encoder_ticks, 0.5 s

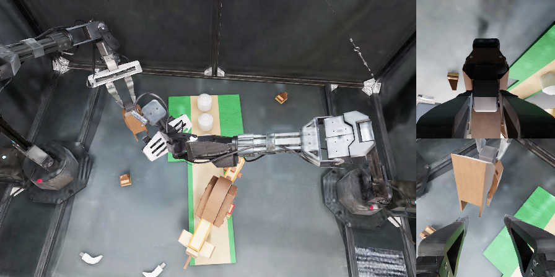R joints 1 32 -15 -51 39 70, 106 162 134, 49 61 -62, 77 -64 -1, 50. L joints 64 2 23 -27 85 -49, 196 257 137, -49 -27 -83, 49 -87 0, 27. Camera -260 -17 867, 44 2 -90, 8 -100 1
2056,2415,1875,1470,2493,2850,50,2779,2066,2311,1739,3020,1486,27

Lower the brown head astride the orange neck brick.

2056,2415,1875,1470,2493,2850,50,2780,2059,2304,1735,3022,1484,0
